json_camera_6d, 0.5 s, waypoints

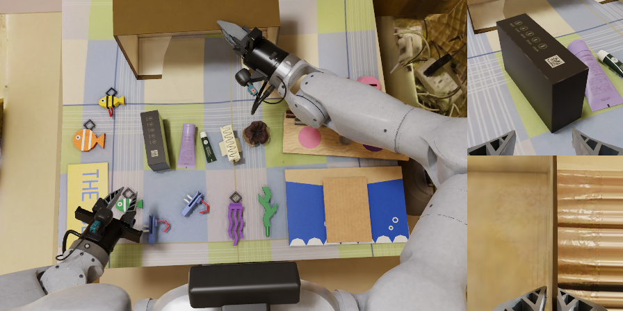R -25 -265 958, -77 -63 14, 0 -21 -98, 3. L -226 85 1013, 29 -66 69, 94 34 -6, 30. Camera 1116, 0 -22 -98
{"right": {"position": [-0.025, -0.265, 0.958], "rotation": [-0.643, 0.749, -0.162, -0.002, -0.213, -0.977], "gripper": 0.003}, "left": {"position": [-0.226, 0.085, 1.013], "rotation": [0.195, -0.666, -0.720, 0.938, 0.341, -0.061], "gripper": 0.030}}

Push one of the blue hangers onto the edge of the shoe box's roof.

{"right": {"position": [-0.025, -0.265, 0.958], "rotation": [-0.642, 0.749, -0.162, -0.001, -0.213, -0.977], "gripper": 0.000}, "left": {"position": [-0.183, 0.232, 1.065], "rotation": [-0.014, -0.709, -0.705, 1.000, -0.020, 0.000], "gripper": 0.030}}
